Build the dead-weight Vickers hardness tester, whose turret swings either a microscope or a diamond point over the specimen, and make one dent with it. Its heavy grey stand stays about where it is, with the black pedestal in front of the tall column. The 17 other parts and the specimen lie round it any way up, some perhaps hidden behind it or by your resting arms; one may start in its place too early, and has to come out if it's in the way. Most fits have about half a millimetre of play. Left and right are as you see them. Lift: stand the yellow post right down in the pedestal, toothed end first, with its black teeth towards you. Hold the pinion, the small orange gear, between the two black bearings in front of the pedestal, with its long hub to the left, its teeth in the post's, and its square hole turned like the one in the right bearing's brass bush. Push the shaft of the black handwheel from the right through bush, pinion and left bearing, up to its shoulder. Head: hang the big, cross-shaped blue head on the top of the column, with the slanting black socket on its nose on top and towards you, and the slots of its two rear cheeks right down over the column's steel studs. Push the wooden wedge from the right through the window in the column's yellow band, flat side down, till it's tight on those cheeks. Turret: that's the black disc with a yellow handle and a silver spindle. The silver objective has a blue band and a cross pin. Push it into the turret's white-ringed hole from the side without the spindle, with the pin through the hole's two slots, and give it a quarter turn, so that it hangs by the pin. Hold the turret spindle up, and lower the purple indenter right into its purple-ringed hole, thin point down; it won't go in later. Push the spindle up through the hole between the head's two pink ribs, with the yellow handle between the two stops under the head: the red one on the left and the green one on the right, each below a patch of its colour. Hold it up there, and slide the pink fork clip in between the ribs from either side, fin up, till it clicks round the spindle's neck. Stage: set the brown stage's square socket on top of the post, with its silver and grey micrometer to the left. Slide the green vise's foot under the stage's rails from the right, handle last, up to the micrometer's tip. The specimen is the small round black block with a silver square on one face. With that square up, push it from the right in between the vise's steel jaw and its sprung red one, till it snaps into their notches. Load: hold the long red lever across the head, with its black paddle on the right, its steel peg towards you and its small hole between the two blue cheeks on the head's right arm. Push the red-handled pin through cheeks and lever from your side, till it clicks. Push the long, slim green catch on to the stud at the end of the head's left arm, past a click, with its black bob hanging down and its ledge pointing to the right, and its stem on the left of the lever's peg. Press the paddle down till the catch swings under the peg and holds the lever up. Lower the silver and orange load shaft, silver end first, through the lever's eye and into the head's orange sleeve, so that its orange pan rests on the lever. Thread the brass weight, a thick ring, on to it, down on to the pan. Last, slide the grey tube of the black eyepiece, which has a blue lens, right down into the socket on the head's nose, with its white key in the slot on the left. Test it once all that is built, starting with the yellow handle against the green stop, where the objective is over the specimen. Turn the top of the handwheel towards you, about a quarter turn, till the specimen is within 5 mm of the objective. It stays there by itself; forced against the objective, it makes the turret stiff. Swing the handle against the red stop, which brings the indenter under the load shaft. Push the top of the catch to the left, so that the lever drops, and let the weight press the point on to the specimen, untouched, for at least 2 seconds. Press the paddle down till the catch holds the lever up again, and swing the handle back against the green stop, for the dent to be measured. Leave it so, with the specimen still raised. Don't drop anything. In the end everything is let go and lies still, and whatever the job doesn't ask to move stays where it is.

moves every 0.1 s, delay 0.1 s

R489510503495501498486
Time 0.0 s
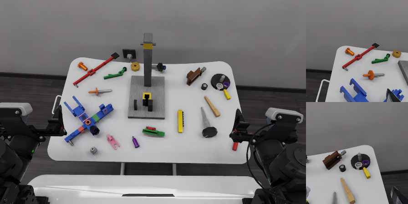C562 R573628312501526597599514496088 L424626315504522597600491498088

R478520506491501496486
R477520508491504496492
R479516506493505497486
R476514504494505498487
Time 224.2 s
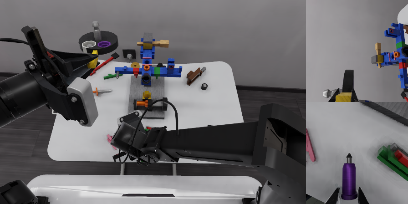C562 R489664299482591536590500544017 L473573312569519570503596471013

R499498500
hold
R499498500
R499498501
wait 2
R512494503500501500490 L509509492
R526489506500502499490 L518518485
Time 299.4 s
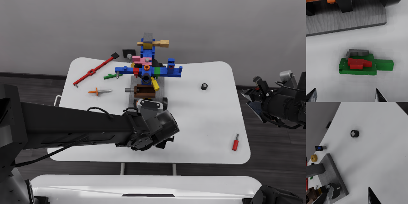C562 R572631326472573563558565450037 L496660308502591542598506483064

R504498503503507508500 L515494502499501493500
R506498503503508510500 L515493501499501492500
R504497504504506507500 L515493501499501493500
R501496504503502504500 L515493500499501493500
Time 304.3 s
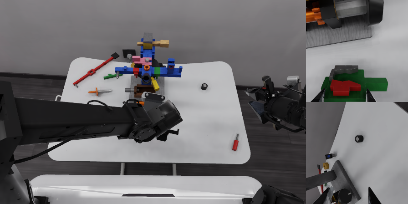C562 R574631326472567568544572447037 L500656312508591542598500481044

hold
R494510510495499498500 L501498500504503499490
R489519520489499496500 L503496499509506498490
R489523525487500494500 L507494499512508496490
R491521528487502493500 L509492500513509495490
R490521529486503493500 L509490500514509495490
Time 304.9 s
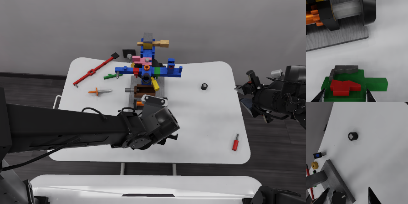C562 R568639335473578556551561439037 L501654311515585551596499473044

R490519526487503494500 L508489501513509496490
R490519525485503494500 L509486500514509495490
R490519526484503493500 L510485499514509495490
R492516523485503494500 L509485499513508495490
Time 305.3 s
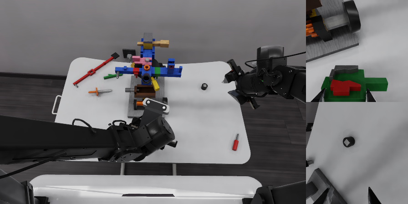C562 R563645346480588542555546430037 L502651310525575561593500463044

R493518521484503493500 L510483498514509495490
R492519523482502492500 L511480497515510494490
R495517517485502493500 L511482499513508495490
R496519514483502493500 L513479497514509494490
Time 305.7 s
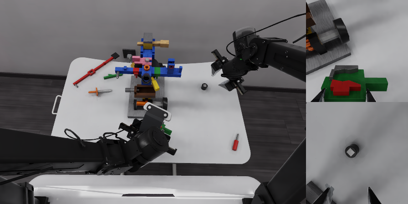C562 R559651356486595528557531424037 L505646308534565568589501454044

R496522517481502491500 L513477495516511494490
R498531514480501490500 L515473493518512493490
R498532504481500491500 L516473494517511493490
R502524499485500492500 L512478496513508494490
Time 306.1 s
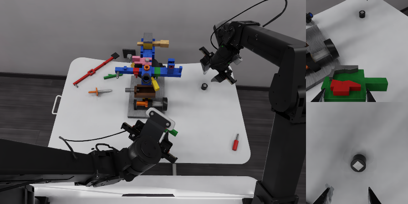C562 R555662364495600505560507420037 L509639305549548573581506442044

R504511496491501495500 L510479496513508495490
R504501494496501497500 L509479494513509495490
R504498496498501498500 L510479494513509495490
R504499496499501498500 L509484496508506495490
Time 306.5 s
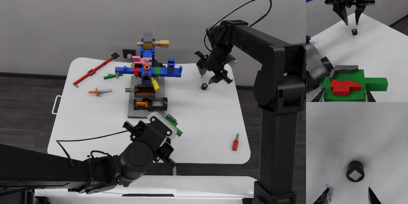C562 R555665364497600499560501420037 L511634304556537574576511437044

R504499496499501498500 L508486496507505496490
R504498497 L506489495507505497490
R503497499 L505489494507506497490
R502497499 L506489495506505497490
